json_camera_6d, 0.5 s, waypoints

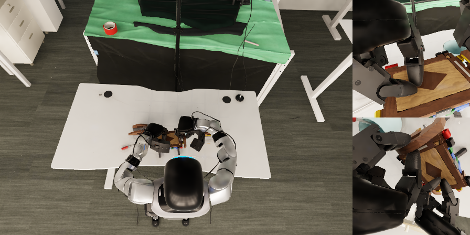R 41 96 1069, -4 48 88, -100 0 -4, 10, tips 4 74 129, 3 92 123, -44 44 62. L -72 118 1080, 16 51 84, -57 75 -34, 0, tips 19 -79 125, 19 -80 127, -33 -36 59. Camera 1129, 2 -50 -87
{"right": {"position": [0.041, 0.096, 1.069], "rotation": [0.016, 0.876, -0.482, -0.999, -0.004, -0.041], "gripper": 0.010, "thumb": [0.004, 0.074, 0.129], "index": [0.003, 0.092, 0.123], "middle": [-0.044, 0.044, 0.062]}, "left": {"position": [-0.072, 0.118, 1.080], "rotation": [0.804, 0.424, -0.416, -0.571, 0.746, -0.343], "gripper": 0.000, "thumb": [0.019, -0.079, 0.125], "index": [0.019, -0.080, 0.127], "middle": [-0.033, -0.036, 0.059]}}

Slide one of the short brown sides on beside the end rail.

{"right": {"position": [0.034, 0.097, 1.066], "rotation": [0.055, 0.885, -0.462, -0.998, 0.046, -0.030], "gripper": 0.000, "thumb": [0.004, 0.074, 0.128], "index": [0.003, 0.092, 0.123], "middle": [-0.044, 0.044, 0.062]}, "left": {"position": [-0.073, 0.122, 1.082], "rotation": [0.805, 0.419, -0.421, -0.573, 0.732, -0.368], "gripper": 0.000, "thumb": [0.019, -0.080, 0.124], "index": [0.019, -0.081, 0.127], "middle": [-0.033, -0.036, 0.059]}}
